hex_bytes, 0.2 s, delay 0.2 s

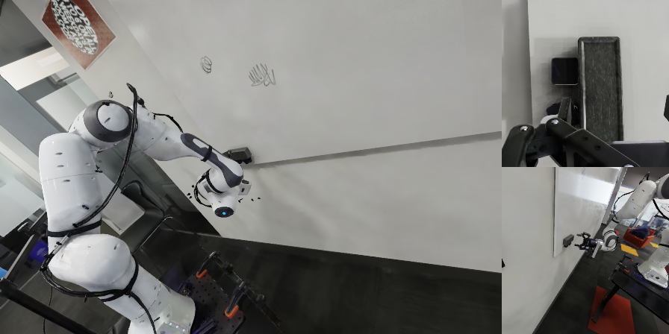R -348 471 994, 8 -4 100, 3 -100 -4, 84. Camera 829, -26 47 85, 88 48 0

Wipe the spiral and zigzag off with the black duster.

7F97FD81B800800800000
